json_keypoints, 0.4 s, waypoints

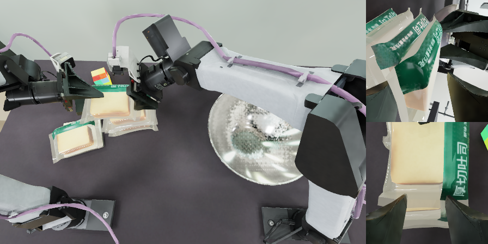R 306 154 124, -13 85 -51, 99 14 -1, 51. L 297 254 135, 32 -90 -31, 4 -31 95, 60. Camera 55 0 561, 39 4 -92, 4 -100 -2
{"right": {"points": [321.0, 52.7, 186.1, 270.6, 149.4, 124.9, 340.6, 159.4, 124.0]}, "left": {"points": [259.4, 361.9, 172.5, 299.3, 241.8, 173.5, 295.7, 266.8, 97.3]}}

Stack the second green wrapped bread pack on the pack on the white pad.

{"right": {"points": [321.1, 52.5, 186.1, 270.9, 149.3, 124.9, 340.6, 159.2, 123.9]}, "left": {"points": [259.4, 361.9, 172.4, 299.1, 243.4, 168.8, 295.9, 265.3, 101.9]}}
